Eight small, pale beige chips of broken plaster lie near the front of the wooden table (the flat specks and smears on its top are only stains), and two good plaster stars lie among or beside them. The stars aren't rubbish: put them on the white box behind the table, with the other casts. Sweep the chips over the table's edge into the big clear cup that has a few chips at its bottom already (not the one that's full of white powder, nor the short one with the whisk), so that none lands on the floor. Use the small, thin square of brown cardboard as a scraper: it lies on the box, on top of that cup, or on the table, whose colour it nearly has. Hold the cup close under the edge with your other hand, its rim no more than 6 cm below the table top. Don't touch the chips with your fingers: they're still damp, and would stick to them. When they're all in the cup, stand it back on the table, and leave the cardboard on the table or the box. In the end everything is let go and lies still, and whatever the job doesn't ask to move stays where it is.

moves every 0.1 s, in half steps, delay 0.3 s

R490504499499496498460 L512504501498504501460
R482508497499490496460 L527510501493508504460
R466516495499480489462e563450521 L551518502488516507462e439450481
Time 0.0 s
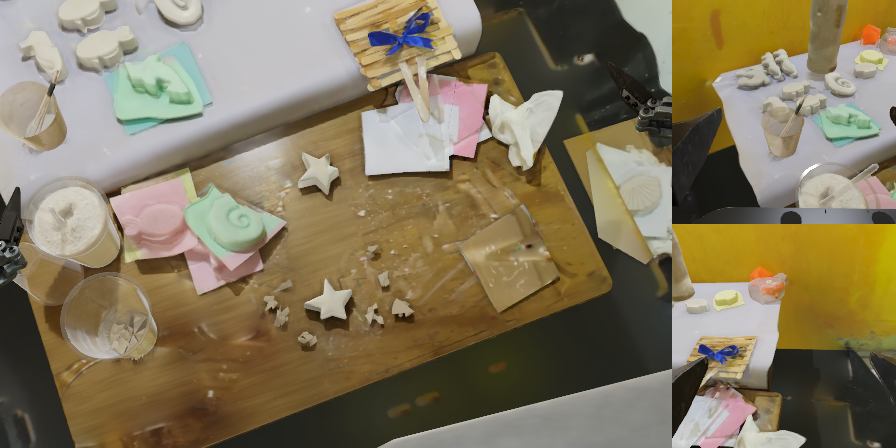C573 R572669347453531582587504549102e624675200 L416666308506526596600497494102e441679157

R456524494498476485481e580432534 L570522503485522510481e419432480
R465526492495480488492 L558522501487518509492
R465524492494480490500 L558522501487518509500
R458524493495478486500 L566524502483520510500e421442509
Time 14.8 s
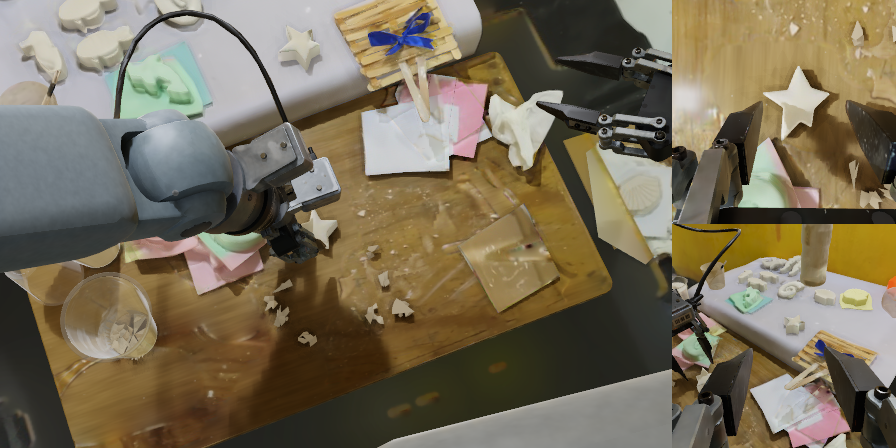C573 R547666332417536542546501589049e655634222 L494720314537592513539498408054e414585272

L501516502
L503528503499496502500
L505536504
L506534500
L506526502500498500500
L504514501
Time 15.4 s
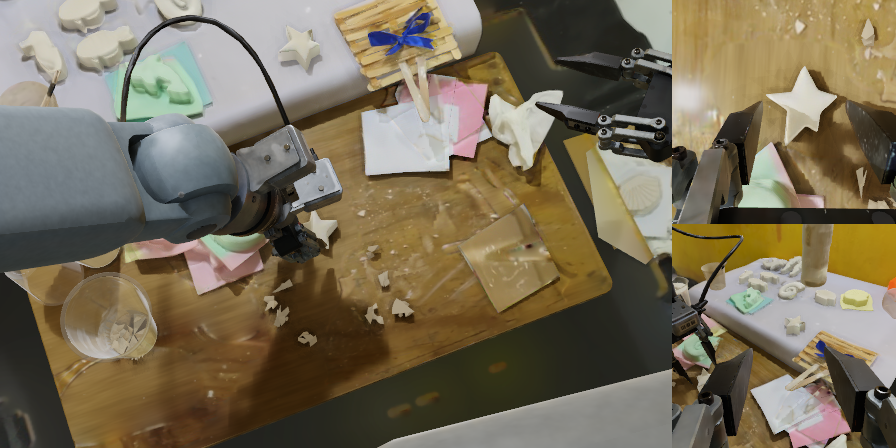C573 R547666332417536542546501589049e655634222 L494724315536592514540499408054e415587274

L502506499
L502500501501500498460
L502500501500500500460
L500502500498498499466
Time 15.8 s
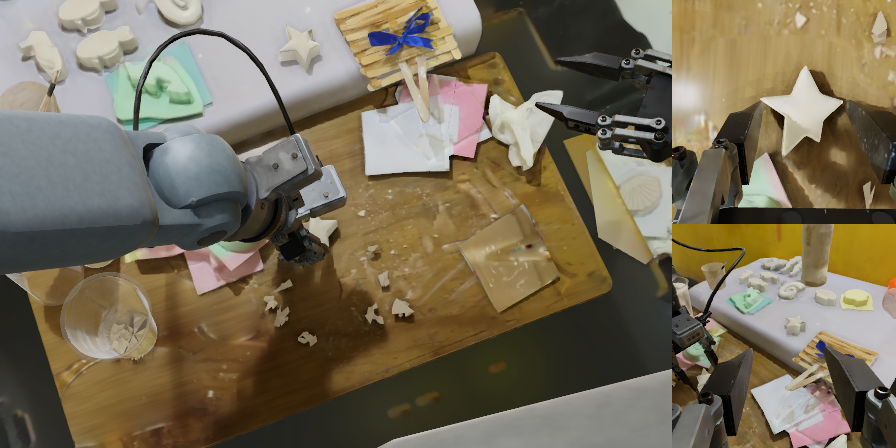C573 R547666332417536542546501589049e655634222 L495728315535592515541499409054e416590276

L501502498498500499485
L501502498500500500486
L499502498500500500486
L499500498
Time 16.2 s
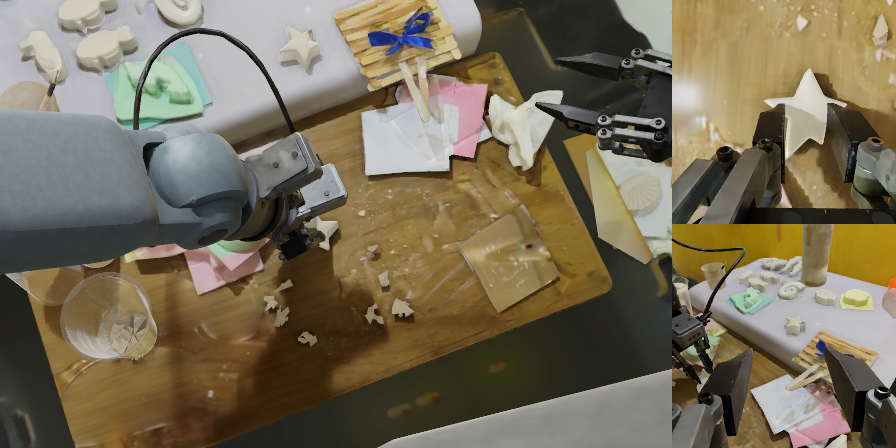C573 R547666332417536542546501589049e655634222 L495728316536592515541498409025e416590276

L499480498
L501460498
L501446502
L503444505
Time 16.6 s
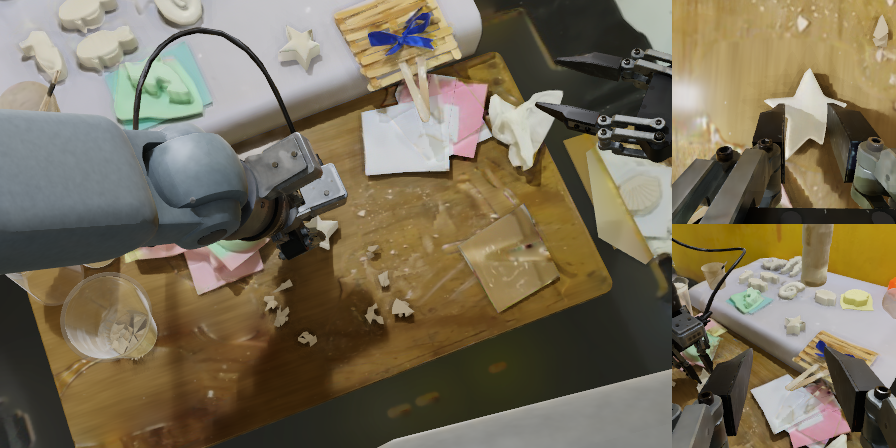C573 R547666332417536542546501589049e655634222 L495727315536592514541498409025e416589276

L501466502
L503486503
hold
hold
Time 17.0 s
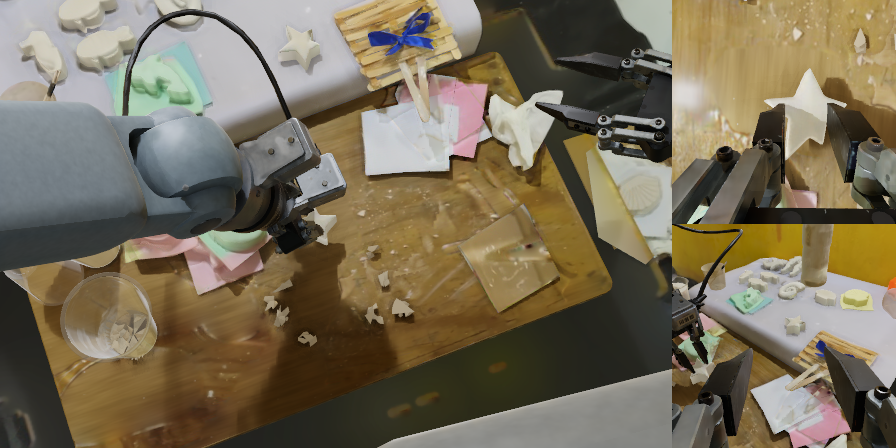C573 R547666332417536542546501589049e655634222 L495719315536592514541498409025e415584273

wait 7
L498496516
L498492531500502500490
L497488557502504501490
L494484573502506501490
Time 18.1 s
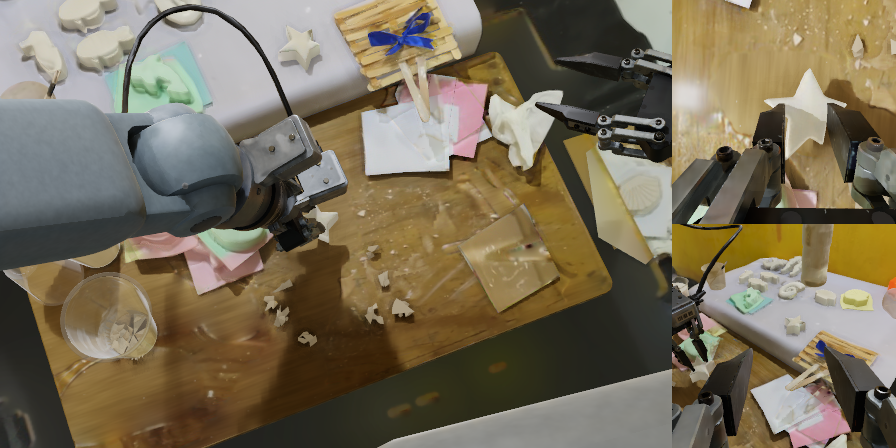C573 R547666332417536542546501589049e655634222 L495718315536592514541498409025e415583272

L495486571502506501490
L492486573502504501490
L492484575500506500490
L489484576502506501490
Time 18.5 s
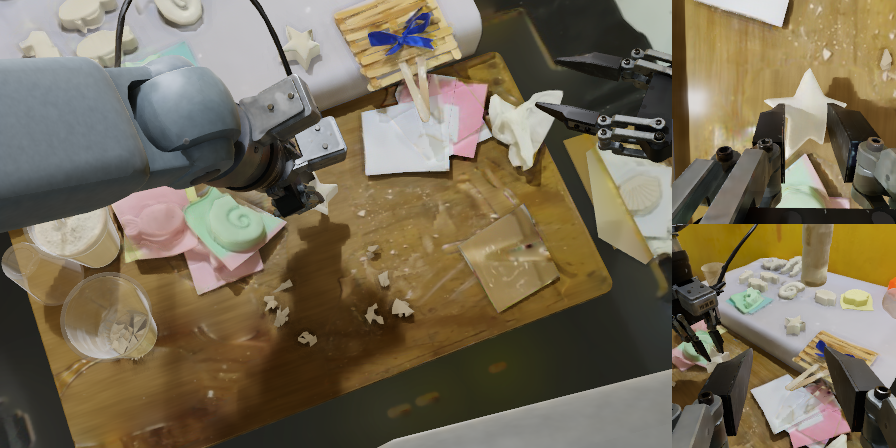C573 R547666332417536542546501589049e655634222 L495715327536592513537498407025e418582275

L477484575502506501490
L469486568500506500490
L463488567502504501490
L455488558502504501490e495518505
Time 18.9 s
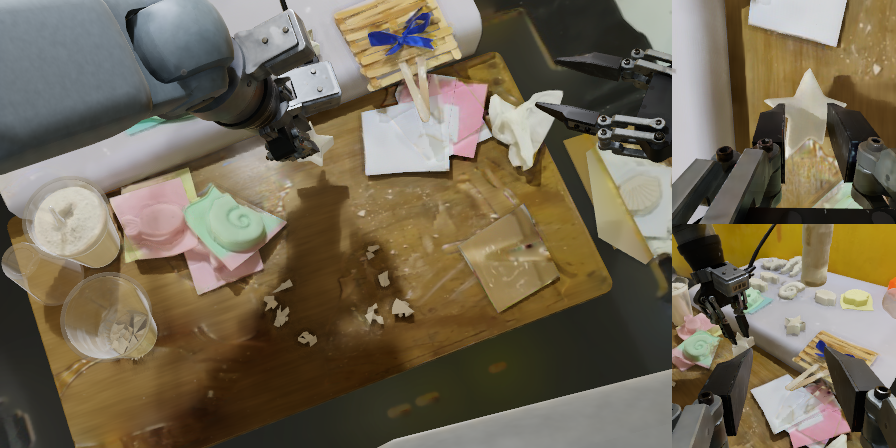C573 R547666332417536542546501589049e655634222 L494712339537592510532498405025e422583278

L448488554500506500490e491520504
L447486556
L449492556502504501490
L452500547
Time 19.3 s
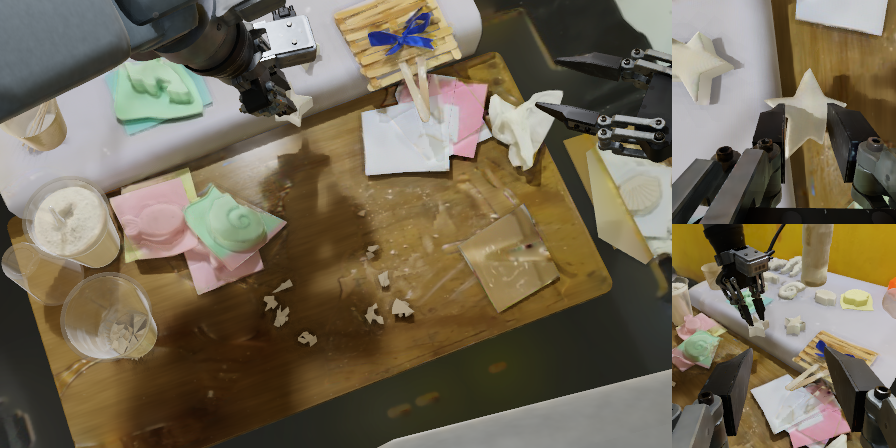C573 R547666332417536542546501589049e655634222 L487709349537592509528498404025e423584279

L460504539500504500490
L475504524
L483514518
L489522511e494528507
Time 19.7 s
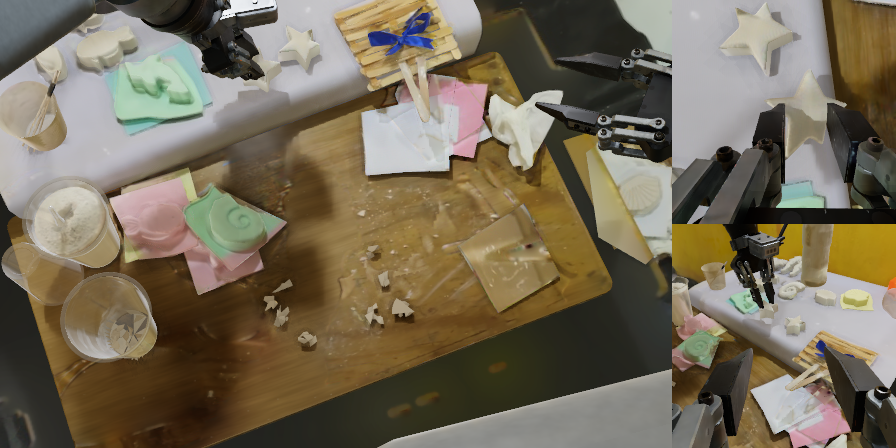C573 R547666332417536542546501589049e655634222 L478707359538592508525498403025e423587281

L489526509e494530507
L493518509
L493514509
L496510505
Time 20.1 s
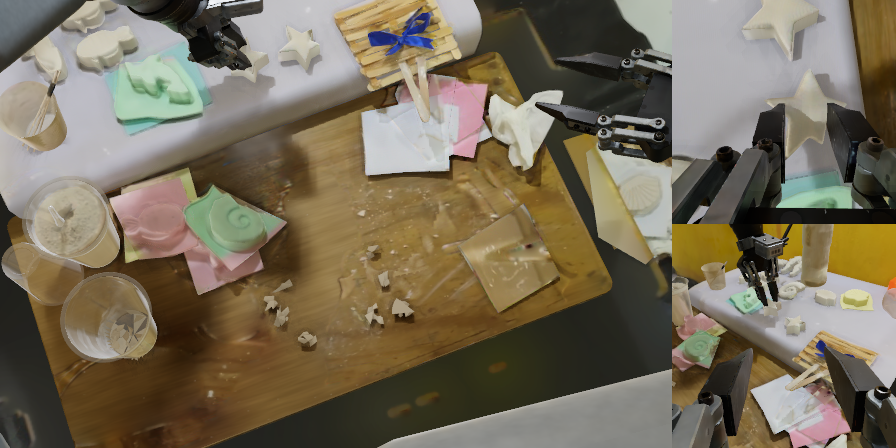C573 R547666332417536542546501589049e655634222 L475710362538592508524499403025e424591282

L497512503
L497516503
L498518501
L498512499
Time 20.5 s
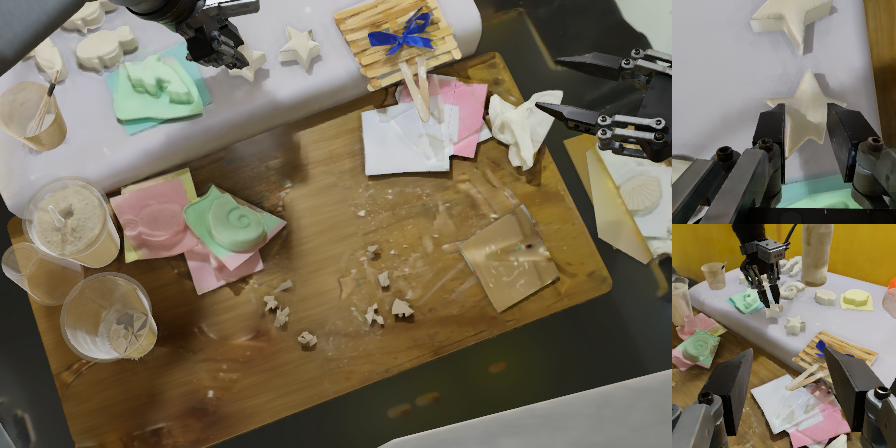C573 R547666332417536542546501589049e655634222 L474712364538592508524499403025e424594283

L498506501e492514500
L498504501e492512498
hold
hold
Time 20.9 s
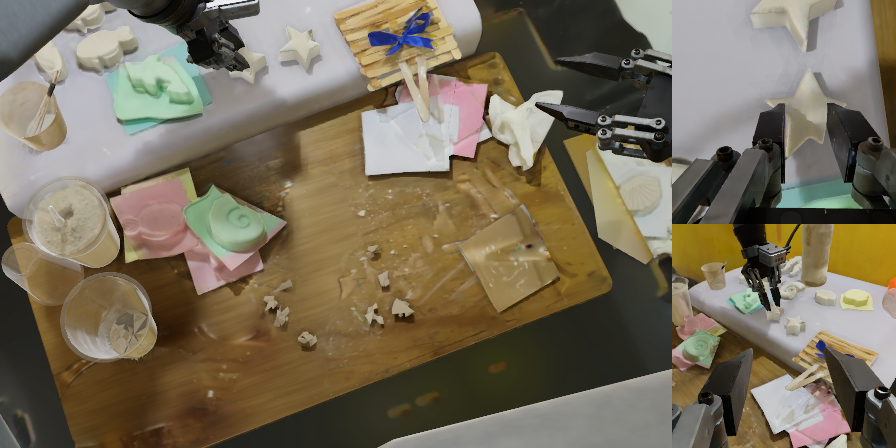C573 R547666332417536542546501589049e655634222 L474714364538592508524499403025e424595284

hold
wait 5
L500500500500500500526
L500500500500500500526
L500500500500500500521
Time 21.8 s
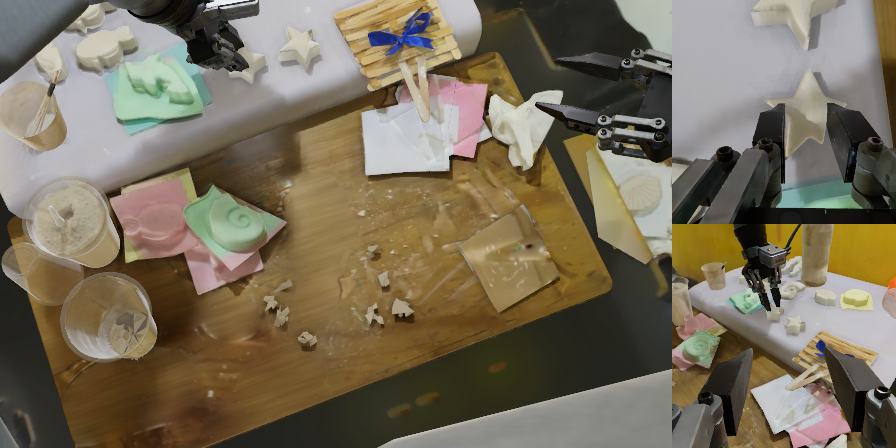C573 R547666332417536542546501589049e655634222 L473714364538592508524498403025e423597284

L500500500500500500506
hold
hold
hold
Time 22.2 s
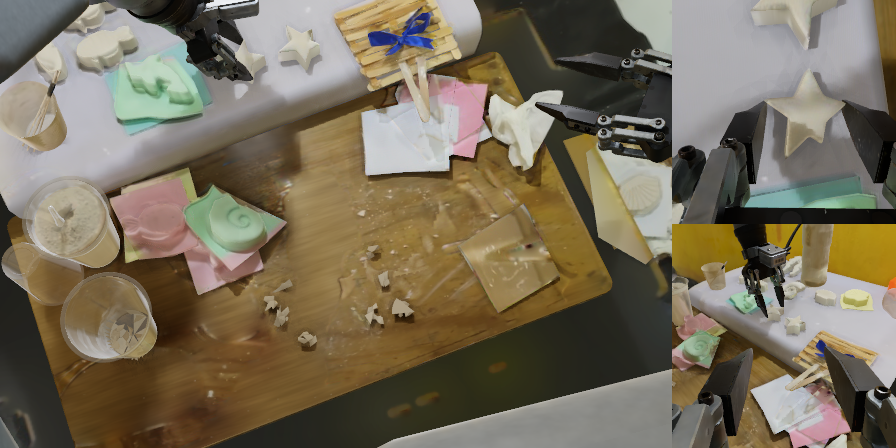C573 R547666332417536542546501589049e655634222 L473714364538592508524498403049e423596283

L503486497
L504470493
L522452479500498500540
L538442467500498500540
L556458455501498498540
L561476453502496499523
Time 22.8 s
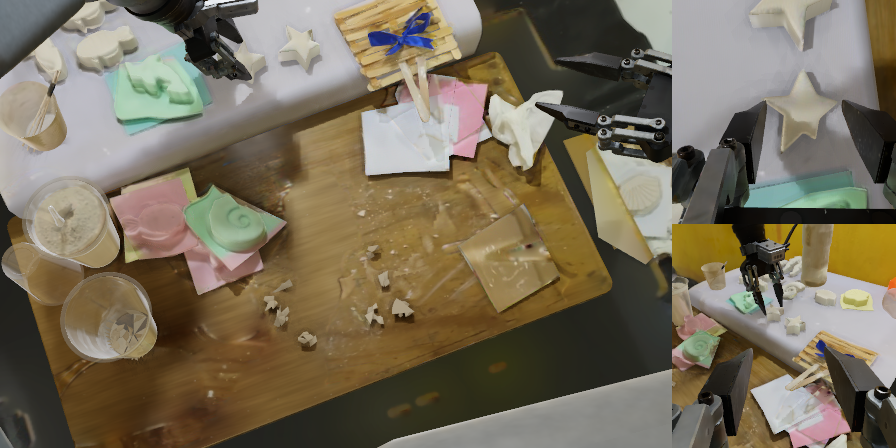C573 R547666332417536542546501589049e655634222 L474710362538592508526498403059e422593282

L560490448501496498511
L562492447501496498500e489490487
L562496449501494498500
L564498447499496498500
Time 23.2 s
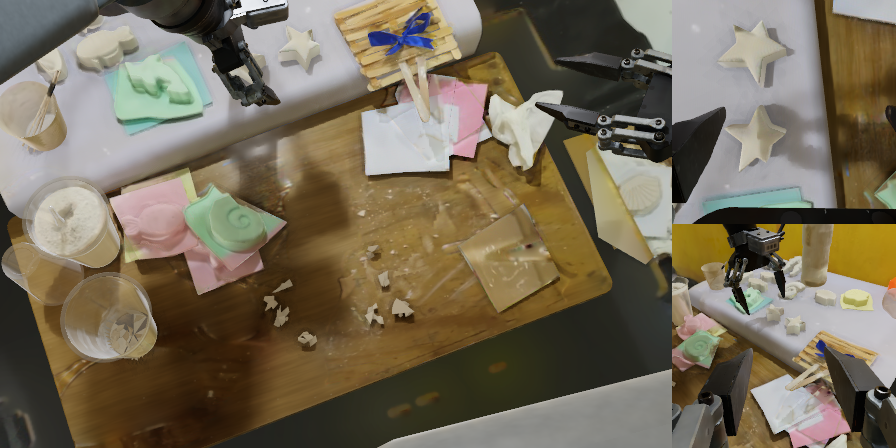C573 R547666332417536542546501589049e655634222 L483704356538592510529499404099e420587278

L564502449499496498500
L561506451501496498500
L562508447501496498500e521482508
L563512445501496498500e528480510
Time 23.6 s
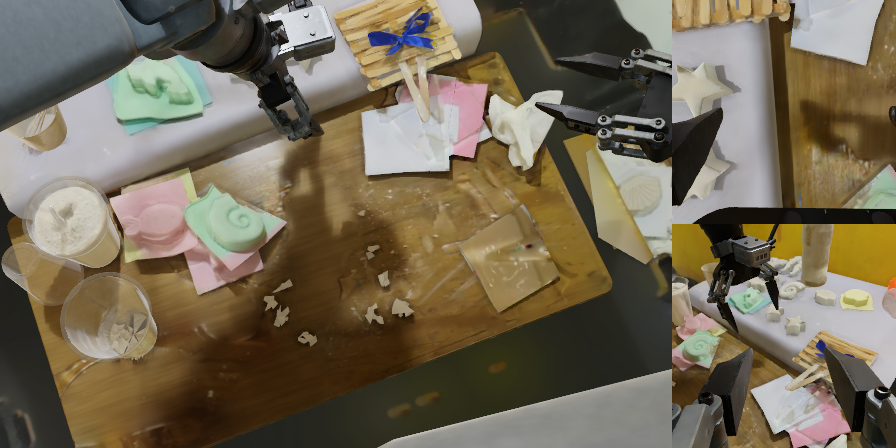C573 R547666332417536542546501589049e655634222 L495704347539591512533499406101e419586277

L558512448500496500500
L559514446500496500500
L539508463
L540510461498498499500e528488512
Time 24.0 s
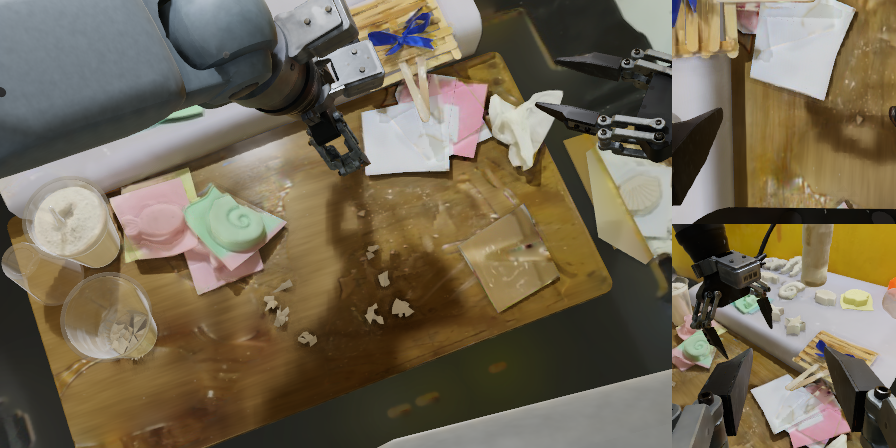C573 R547666332417536542546501589049e655634222 L508706337539591515539499408101e422584278

L546510463500494500500e533488515
L558512448500496500500
L561514446501496498500
L563518445499496498500
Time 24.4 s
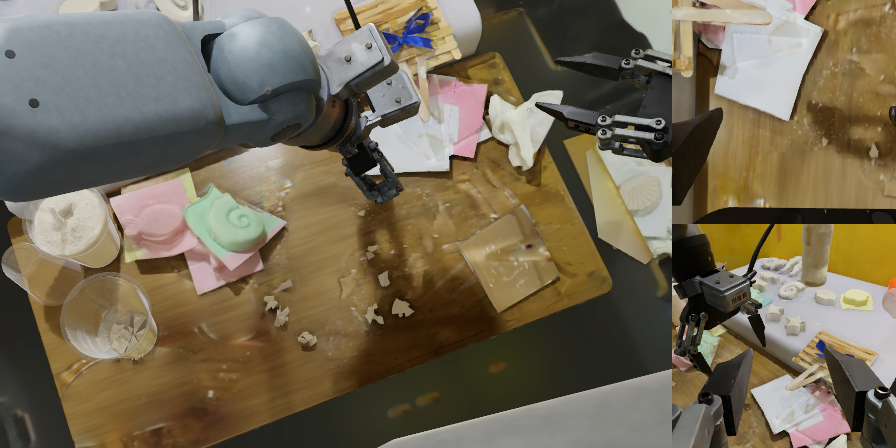C573 R547666332417536542546501589049e655634222 L515707331539590517542499409101e425584280

L561518444499496498500
L558520450501496498500
L558524448500496500500
L556526449498496499500
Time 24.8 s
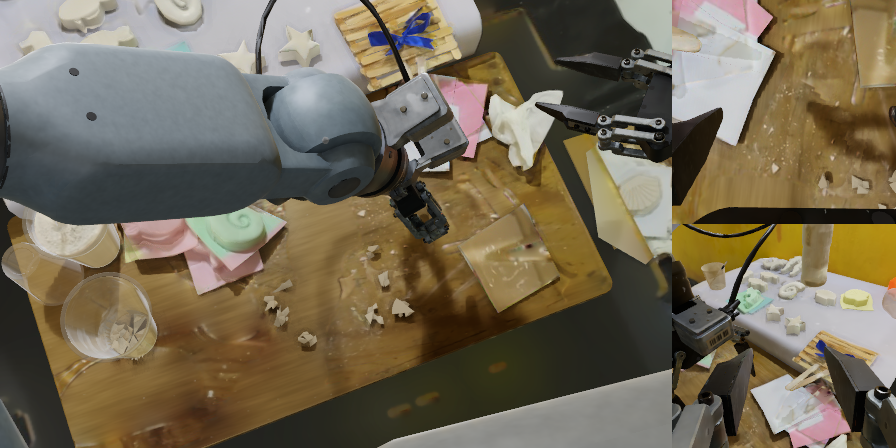C573 R547666332417536542546501589049e655634222 L528711321539590519546499411101e432587285

L558528450499496498500e522562527
L550530456e514574525
L546528455499498498500
L531518469
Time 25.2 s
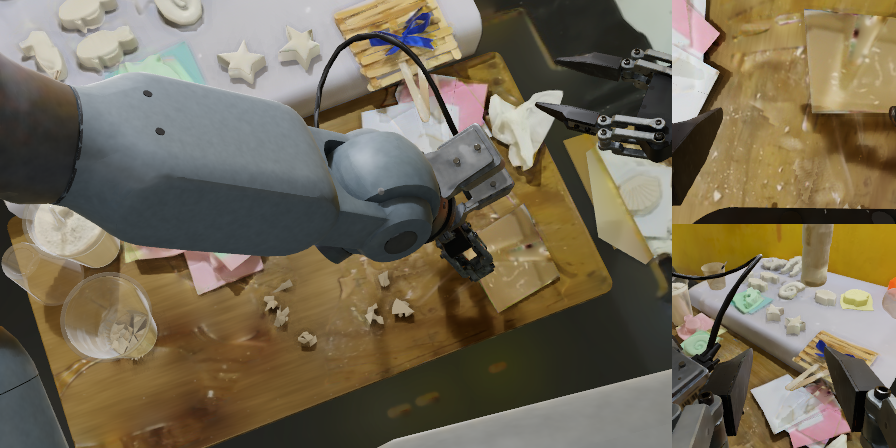C573 R547666332417536542546501589049e655634222 L537715314539590521549499413101e437592290

L521520477500498500500e504550509
L516522486e496560507
L515522483
L511516491
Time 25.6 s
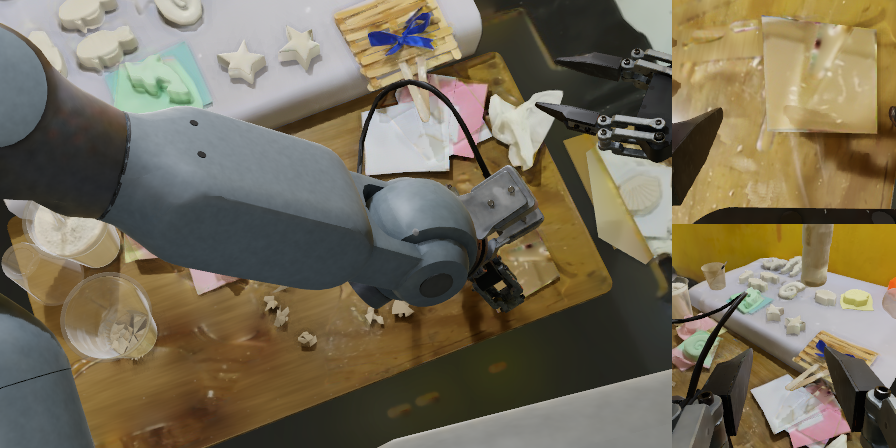C573 R547666332417536542546501589049e655634222 L545719307539589522551499414101e440603293

L510514492
L508512494500498500500e496536501
L502514499e490538497
L501514498
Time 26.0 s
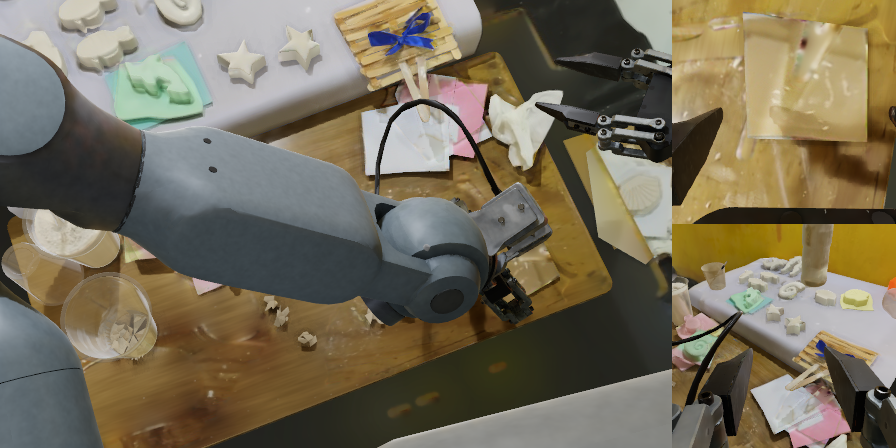C573 R547666332417536542546501589049e655634222 L547723305539589522552498414101e440611294

L500516500
L498510499
L498506499
hold
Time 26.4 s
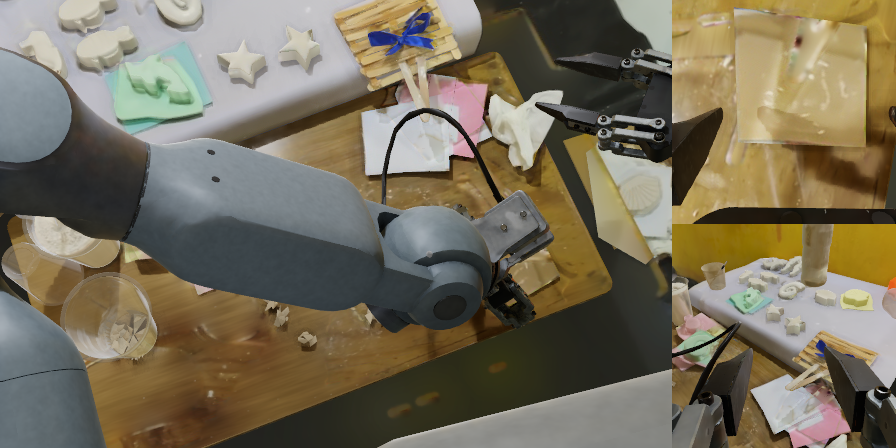C573 R547666332417536542546501589049e655634222 L548726304539589523552498415101e440616294

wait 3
L501506498
L501512498
L501516498
L500516500
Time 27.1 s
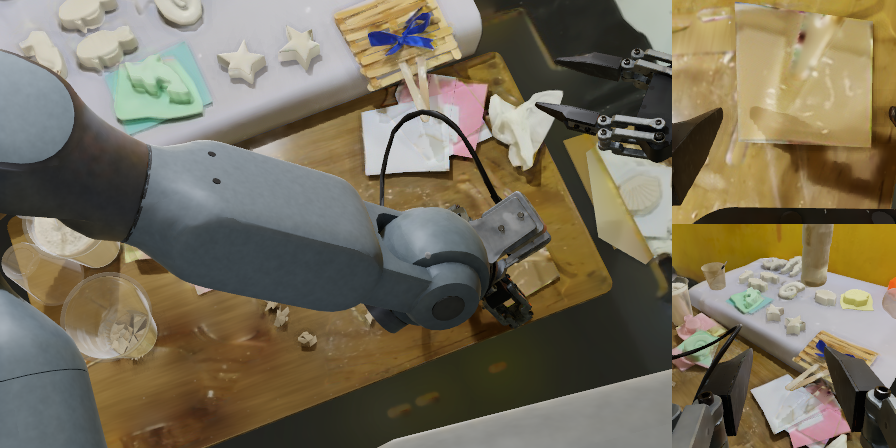C573 R547666332417536542546501589049e655634222 L548727304539589523553499415101e440617294

L500512500
L500510500
L501506498
L501506498
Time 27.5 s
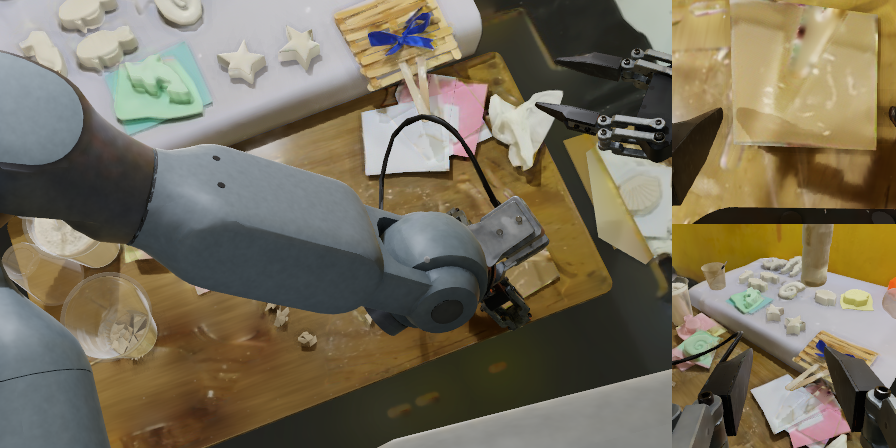C573 R547666332417536542546501589049e655634222 L548729304539589523552499415101e441618295

L500504500
L500504500
hold
L500504500
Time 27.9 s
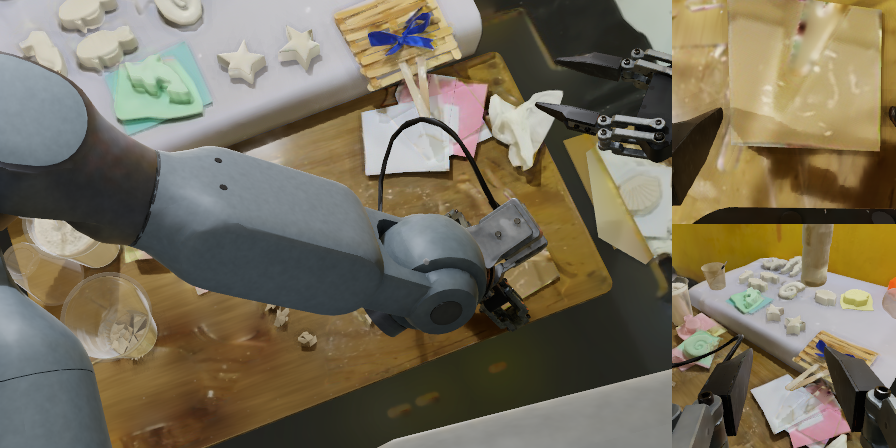C573 R547666332417536542546501589049e655634222 L548731304539589523553499415101e441619295

L500504500
L501504498
L501504498
L500504500
L500504500
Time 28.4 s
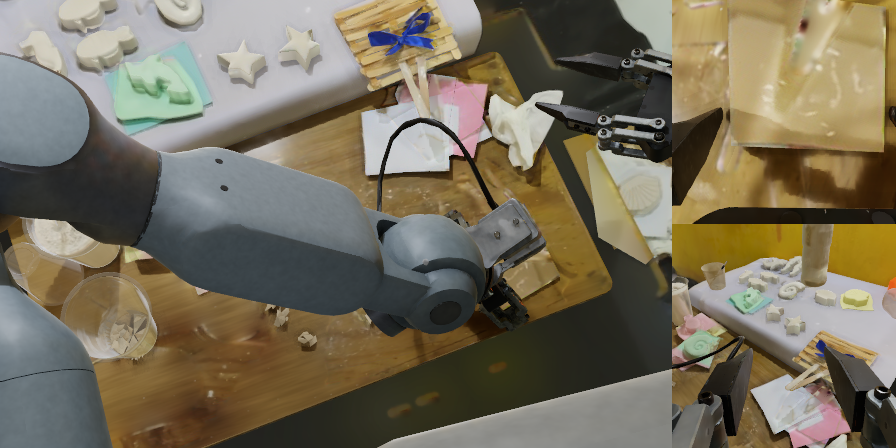C573 R547666332417536542546501589049e655634222 L548731304539589523553499415101e441620295

L500504500
L500504500
L498506499
L500500500
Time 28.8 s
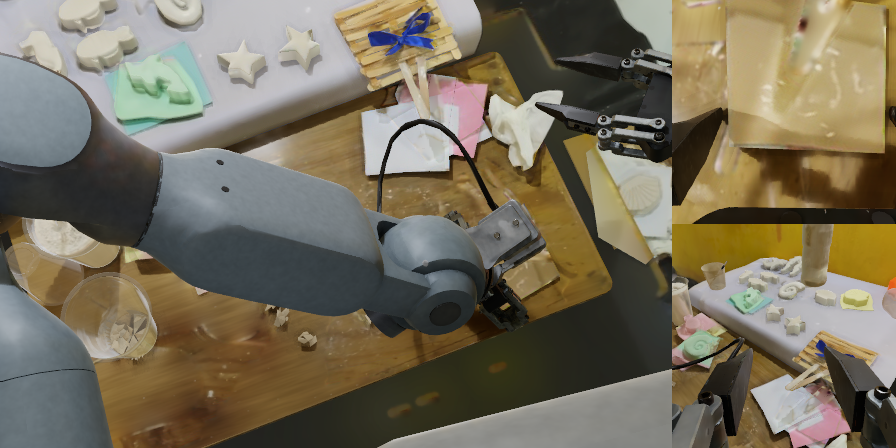C573 R547666332417536542546501589049e655634222 L548732304539589523552499415101e441620295

hold
L500498500
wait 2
L498496501
L496494501
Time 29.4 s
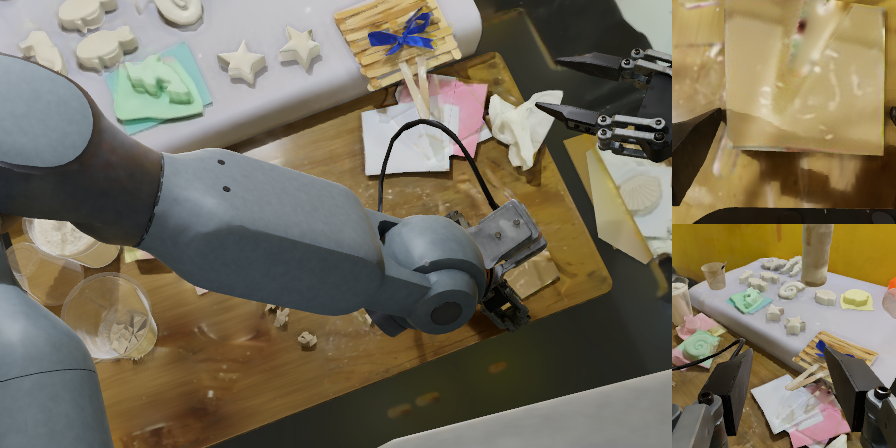C573 R547666332417536542546501589049e655634222 L548732304539589522553498415102e441620295

L498496499
L498498499
L498498499500500500475
L498498499500500500475
L498498499500500500482
